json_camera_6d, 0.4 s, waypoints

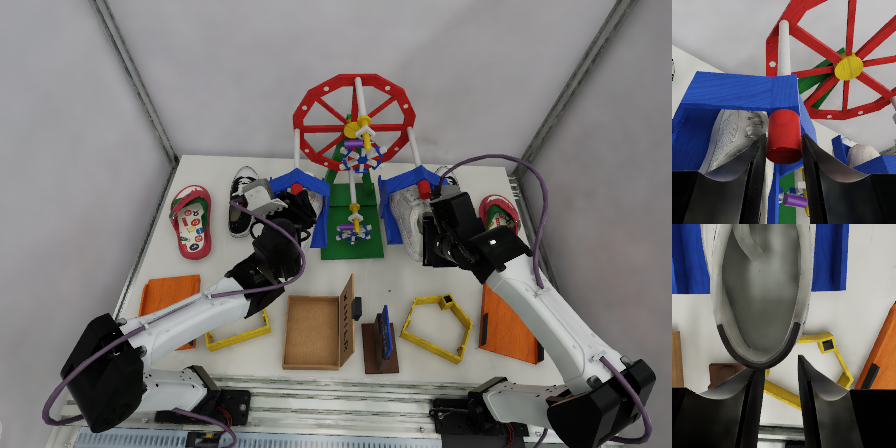R 214 66 825, -5 -6 100, 100 -2 5, 25. L -84 -59 804, -6 -83 55, 84 -34 -42, 26. Camera 931, 3 -57 -82
{"right": {"position": [0.214, 0.066, 0.825], "rotation": [-0.019, -0.998, -0.063, 0.999, -0.022, 0.045], "gripper": 0.025}, "left": {"position": [-0.084, -0.059, 0.804], "rotation": [-0.538, -0.439, -0.720, 0.841, -0.344, -0.418], "gripper": 0.026}}

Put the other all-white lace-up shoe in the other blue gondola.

{"right": {"position": [0.205, 0.050, 0.841], "rotation": [-0.024, -0.997, -0.074, 0.997, -0.029, 0.070], "gripper": 0.026}, "left": {"position": [-0.084, -0.059, 0.804], "rotation": [-0.537, -0.440, -0.720, 0.841, -0.344, -0.417], "gripper": 0.000}}
